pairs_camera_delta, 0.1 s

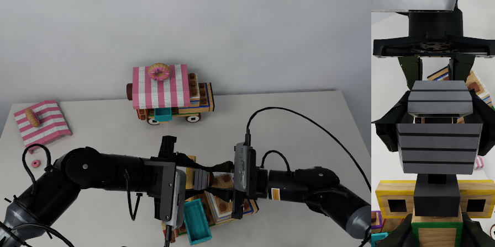R 44 120 601, -91 0 41, 7 -98 16, 31. L 22 106 533, 81 17 55, -9 98 -18, 38. Camera 800, 0 -54 -84

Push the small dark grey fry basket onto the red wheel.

R: position x=-4 y=-2 z=-9 rotation rx=+0.5 ry=-2.3 rz=-0.3 grip=-31 | L: position x=-3 y=+3 z=+8 rotation rx=+0.3 ry=+0.5 rz=+0.2 grip=-38
